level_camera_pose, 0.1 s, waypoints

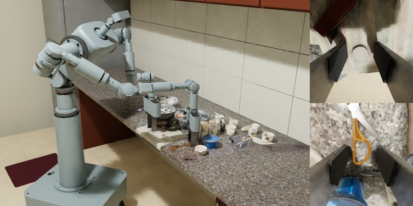R 202 827 1655, -1 100 -1, -13 1 99, 47. L -17 820 1831, 0 100 0, 45 0 -89, 45. Camera 845, 0 34 94, 100 0 0
R550707664499600499487501599047 L496705708500600500545500411045

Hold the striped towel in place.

R550707664499600499488501599048 L496705708500600499545499410044
